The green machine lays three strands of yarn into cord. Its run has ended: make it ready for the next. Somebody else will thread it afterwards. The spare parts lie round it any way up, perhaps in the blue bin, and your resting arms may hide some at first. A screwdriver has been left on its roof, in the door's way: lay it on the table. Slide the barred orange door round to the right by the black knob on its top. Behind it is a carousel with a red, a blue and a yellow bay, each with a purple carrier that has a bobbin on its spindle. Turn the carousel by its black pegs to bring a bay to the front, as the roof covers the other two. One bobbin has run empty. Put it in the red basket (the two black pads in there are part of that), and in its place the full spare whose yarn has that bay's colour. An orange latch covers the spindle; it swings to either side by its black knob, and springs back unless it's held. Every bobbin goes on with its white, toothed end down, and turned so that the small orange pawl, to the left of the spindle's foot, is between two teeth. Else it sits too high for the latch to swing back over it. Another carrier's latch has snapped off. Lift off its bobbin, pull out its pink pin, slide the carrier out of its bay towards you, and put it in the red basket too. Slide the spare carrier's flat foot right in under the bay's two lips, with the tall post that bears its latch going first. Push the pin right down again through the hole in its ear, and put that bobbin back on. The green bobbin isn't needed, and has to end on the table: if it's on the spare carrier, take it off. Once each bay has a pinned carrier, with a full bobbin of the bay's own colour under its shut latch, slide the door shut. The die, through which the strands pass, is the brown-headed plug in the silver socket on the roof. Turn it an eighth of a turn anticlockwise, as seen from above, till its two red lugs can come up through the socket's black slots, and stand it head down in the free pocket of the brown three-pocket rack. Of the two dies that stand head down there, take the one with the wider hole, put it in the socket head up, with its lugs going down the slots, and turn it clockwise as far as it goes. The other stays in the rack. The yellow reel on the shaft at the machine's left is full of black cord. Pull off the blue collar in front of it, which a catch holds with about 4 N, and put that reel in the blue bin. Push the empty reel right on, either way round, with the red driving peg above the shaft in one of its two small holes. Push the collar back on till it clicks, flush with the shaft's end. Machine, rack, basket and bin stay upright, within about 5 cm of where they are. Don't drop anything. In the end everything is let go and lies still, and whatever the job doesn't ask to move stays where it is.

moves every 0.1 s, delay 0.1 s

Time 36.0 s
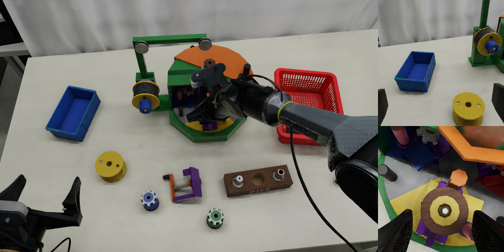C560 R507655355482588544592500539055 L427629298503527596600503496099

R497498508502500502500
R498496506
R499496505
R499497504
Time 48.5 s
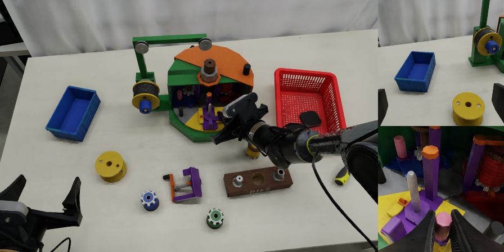C560 R515660356452550572583500556013 L427629298503527596600503496099

R500500500500500501495
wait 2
R500494500
R500488500
R500477500
R500467500
R500468500
R500472501
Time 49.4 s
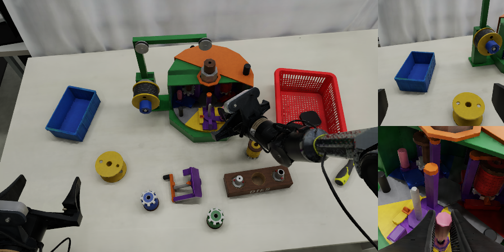C560 R515653356451549572583501556013 L427629298503527596600503496099

R502480497500502500490
R503486493500504501490
R510490483500510503490
R518493474500515504490
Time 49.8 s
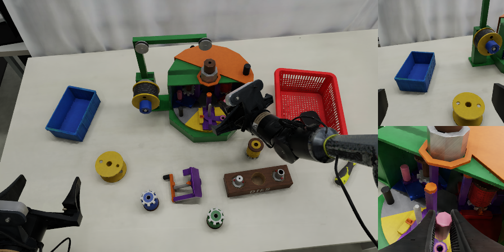C560 R516647355453548574585501553013 L427629298503527596600503496099

R531497467500520503490
R541498465501524501490
R547502466500524498490
R548505468498522496490
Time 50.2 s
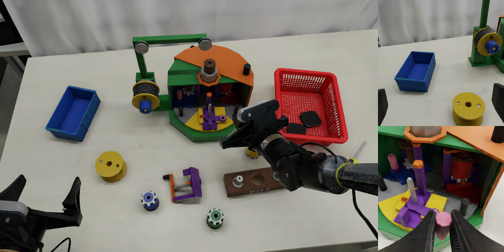C560 R525647344469549582594504534013 L427629298503527596600503496099

R536513478498515497490
R523519487499509498490
R511519494501505500490
R504519497
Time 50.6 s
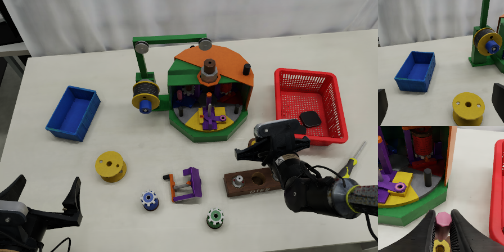C560 R537651337485551585599501517013 L427629298503527596600503496099

R500512498
R498506499
R498503499
R499503499
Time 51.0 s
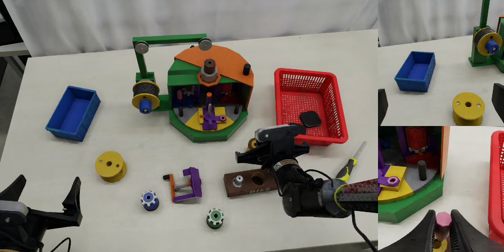C560 R538655337487550586599501515013 L427629298503527596600503496099

R499503499
R499503498
R499502498
R500502499
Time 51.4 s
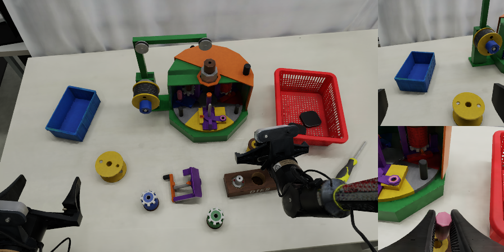C560 R538655337486550586599501516013 L427629298503527596600503496099

hold
hold
hold
hold
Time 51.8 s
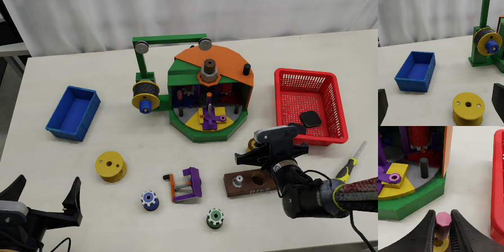C560 R538656337486550585599501516013 L427629298503527596600503496099

R499500499
R498501499499499500490
R498501499
hold
R499503499
R499505500
R500507500
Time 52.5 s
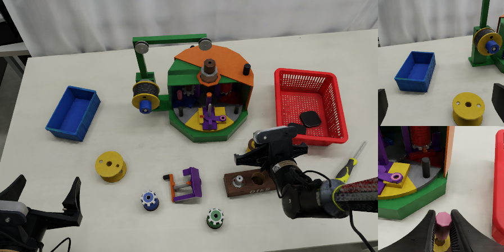C560 R537656337485550585599501517013 L427629298503527596600503496099

R500507500
R500508500
R501509500
R501510500
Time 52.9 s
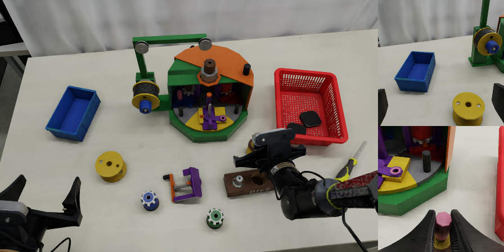C560 R537659336485551585598500517013 L427629298503527596600503496099

R500511500
R500508500
R500503500
hold
